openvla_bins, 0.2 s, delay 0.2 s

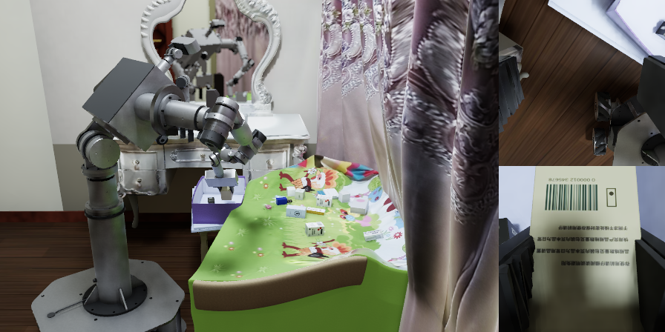R -111 118 2140, 14 50 85, 99 -4 -14, 43. L -323 -148 2269, -1 94 34, 60 27 -75, 72. Camera 852, 0 -94 -34

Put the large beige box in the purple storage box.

128 134 130 128 128 128 148 128 128 128 128 128 128 255
